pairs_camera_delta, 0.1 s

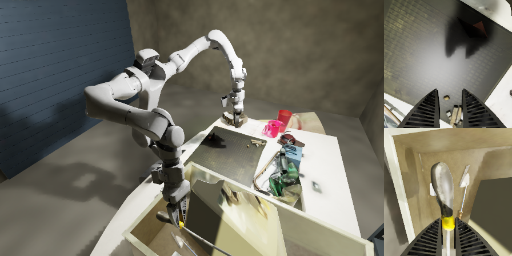R -46 346 717, 10 96 26, 57 -27 77, 22. L 290 -25 1287, 10 82 56, -1 -56 83, 41. Base. Camera 900, 0 -83 -56

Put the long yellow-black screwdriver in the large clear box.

R: position x=-5 y=+44 z=+7 rotation rx=+1.1 ry=+1.0 rz=+2.5 grip=-22 | L: rotation rx=+0.1 ry=+0.0 rz=+0.0 grip=+1 | base forward=+0 left=+0 turn_left=+0.0
